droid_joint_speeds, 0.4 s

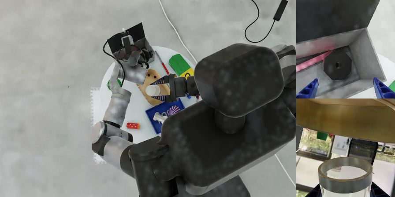R joints -33 -42 81 -87 -62 -20 51, 313 40 115, 46 80 -39, -89 37 -27, 54. L joints -39 24 -39 -81 29 50 53, 497 13 125, 55 -39 -74, -26 -92 29, 70. Camera -32 246 1377, 25 -13 -96, -47 -89 0

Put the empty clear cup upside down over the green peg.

[0.00, 0.00, 0.00, 0.00, 0.00, 0.00, 0.00, 0.87, 0.31, 0.38, 0.00, -0.71, 0.16, 0.13, 0.06, 0.31]
